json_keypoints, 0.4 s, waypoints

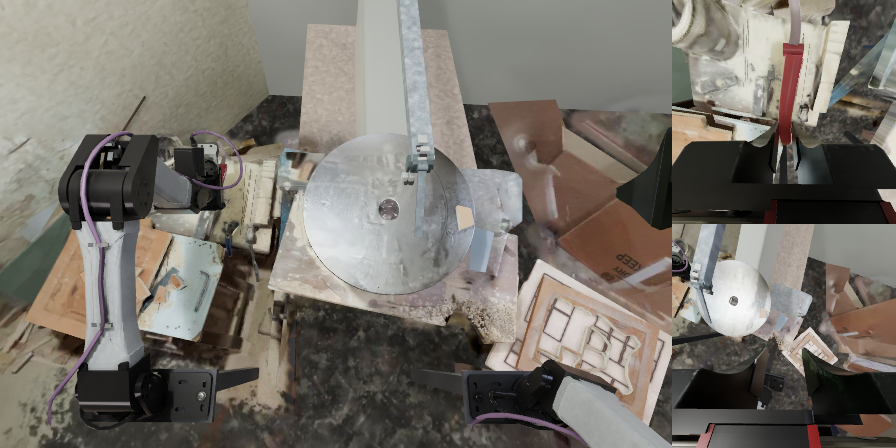R 248 -343 724, 65 17 -74, 26 -97 1, 54. L 441 313 176, 50 1 -86, 2 -100 0, 19. Camera 61 16 1135, 31 -1 -95, 1 -100 1
{"right": {"points": [169.2, -362.7, 812.7, 238.1, -307.2, 723.7, 257.3, -378.2, 724.6]}, "left": {"points": [380.5, 312.2, 279.4, 441.3, 293.8, 175.8, 440.5, 332.5, 175.7]}}

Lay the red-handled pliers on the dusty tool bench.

{"right": {"points": [170.9, -362.6, 809.6, 237.3, -306.1, 719.3, 256.7, -377.7, 719.1]}, "left": {"points": [415.6, 309.0, 164.0, 476.9, 297.2, 61.0, 476.7, 317.2, 60.6]}}
